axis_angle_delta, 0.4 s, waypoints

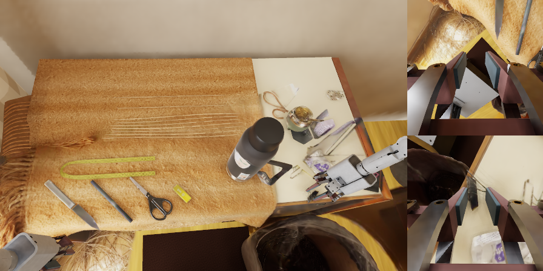R 567 -385 11, -12 23 -97, 87 49 0, 27. L 446 309 150, 0 0 -100, 70 -72 0, 29. Camera 448 50 779, 40 -11 -91, -8 -99 9

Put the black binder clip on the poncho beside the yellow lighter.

right position: 0.1 0.2 0.2; rotation: 0.59 0.80 -0.02 0.2; gripper: 0.0
left position: 0.0 0.0 -0.1; rotation: -0.33 0.84 0.42 0.5; gripper: 3.0
